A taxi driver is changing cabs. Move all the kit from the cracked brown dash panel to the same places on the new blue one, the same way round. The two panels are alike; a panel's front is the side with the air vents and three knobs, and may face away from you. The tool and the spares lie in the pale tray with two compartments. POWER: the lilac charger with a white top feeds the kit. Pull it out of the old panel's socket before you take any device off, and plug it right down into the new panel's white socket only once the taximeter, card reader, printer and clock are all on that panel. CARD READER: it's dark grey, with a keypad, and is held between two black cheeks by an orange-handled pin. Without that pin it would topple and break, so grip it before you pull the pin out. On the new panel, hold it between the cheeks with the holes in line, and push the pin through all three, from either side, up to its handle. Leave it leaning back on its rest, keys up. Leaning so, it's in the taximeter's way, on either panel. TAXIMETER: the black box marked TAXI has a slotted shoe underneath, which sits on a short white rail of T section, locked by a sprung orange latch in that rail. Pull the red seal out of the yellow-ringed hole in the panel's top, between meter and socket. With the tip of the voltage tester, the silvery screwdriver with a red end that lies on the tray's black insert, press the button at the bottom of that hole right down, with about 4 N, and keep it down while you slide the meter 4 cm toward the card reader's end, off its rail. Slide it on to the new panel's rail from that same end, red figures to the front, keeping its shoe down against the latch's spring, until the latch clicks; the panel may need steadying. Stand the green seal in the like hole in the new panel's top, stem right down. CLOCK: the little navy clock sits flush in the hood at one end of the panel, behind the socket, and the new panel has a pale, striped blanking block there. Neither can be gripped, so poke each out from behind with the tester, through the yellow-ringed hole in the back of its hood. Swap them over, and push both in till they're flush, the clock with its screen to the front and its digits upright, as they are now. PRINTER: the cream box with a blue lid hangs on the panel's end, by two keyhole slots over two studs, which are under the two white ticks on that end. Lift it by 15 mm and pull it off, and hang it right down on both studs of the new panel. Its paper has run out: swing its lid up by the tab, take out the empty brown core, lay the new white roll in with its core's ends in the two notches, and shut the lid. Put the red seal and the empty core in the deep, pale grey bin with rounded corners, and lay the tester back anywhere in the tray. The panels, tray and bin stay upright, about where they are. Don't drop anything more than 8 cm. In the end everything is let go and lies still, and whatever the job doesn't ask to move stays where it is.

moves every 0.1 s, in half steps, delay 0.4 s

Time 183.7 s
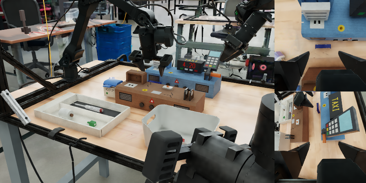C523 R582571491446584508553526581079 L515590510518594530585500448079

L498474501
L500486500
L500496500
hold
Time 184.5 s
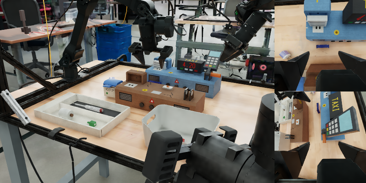C523 R582571491446584508553526581079 L515582510518594530585500448079

L531482610525504486500
L513490553512502493500
L501496508
L499500498
hold
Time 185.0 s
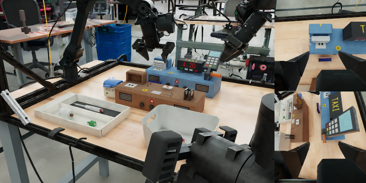C523 R582571491446584508553526581079 L521580526526588540584500446079

hold
hold
hold
L504510505
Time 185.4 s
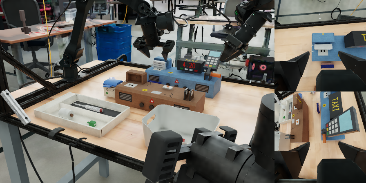C523 R582571491446584508553526581079 L522579530528586542583500445079

L509518512
L509526514499498503500
L509528512
L509526512
L508524510
L505516509
L503510503
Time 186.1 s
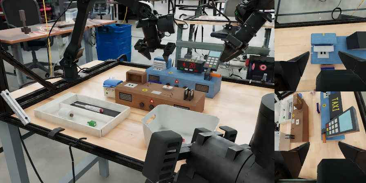C523 R582571491446584508553526581079 L523582532527587542584500446079

L501506502
L501506502
L501506502500502500460
L502502499500500500460
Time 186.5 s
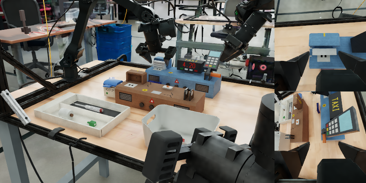C523 R582571491446584508553526581079 L524586534527587542584500446079

L500500500500500500460
L500500500500500500460
L500502500500500500460
L500500500500500500460
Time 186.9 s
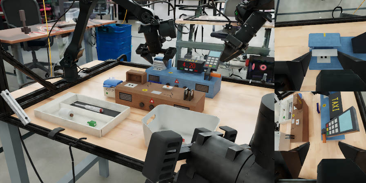C523 R582571491446584508553526581079 L524587534527587542584500446064

L500488500
L500476500
L500468500
L500468500
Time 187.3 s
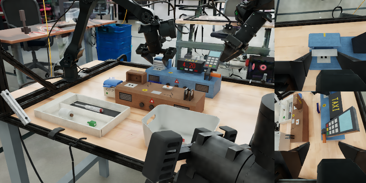C523 R582571491446584508553526581079 L524587534527587542584500446061

L500470500
L498470501
L498468501
L500480500
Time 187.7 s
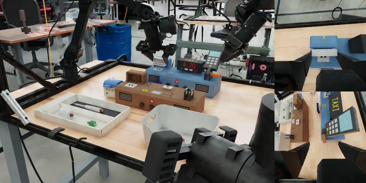C523 R582571491446584508553526581079 L524583534527587542584500446061

L499482498
L500476500
L500470500
L498468501
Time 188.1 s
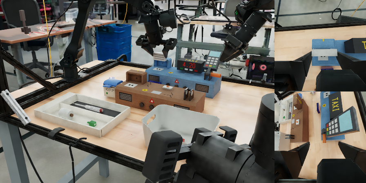C523 R582571491446584508553526581079 L524577534527587542584500446061

L498470501
L500468500
L500470500
L500480500
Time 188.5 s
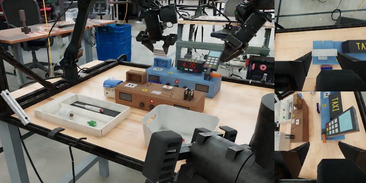C523 R582571491446584508553526581079 L525572534527587542584500445061

L498494501
hold
hold
hold
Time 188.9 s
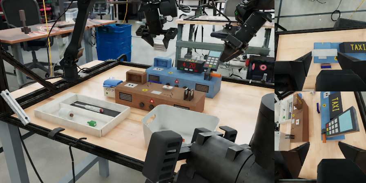C523 R582571491446584508553526581079 L524566534527587542584500445061

hold
L498502484500502500490
L492502439496506500490
L477504383489510500490
L456506339485512501490
L431506319484514504490
L409506316485514506490
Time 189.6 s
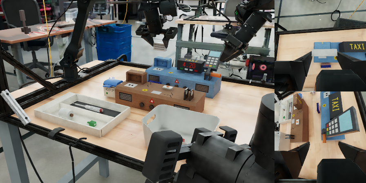C523 R582571491446584508553526581079 L524566532528587541583500445061

L394504333488512507490
L391504359489510506490
L406502399493508505490
L439502442497504503490
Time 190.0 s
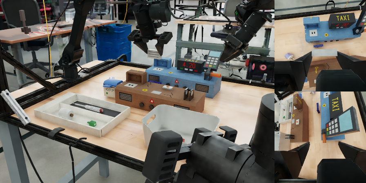C523 R582571491446584508553526581079 L514567500530590531578496438061

L475500479
L495500498
hold
hold
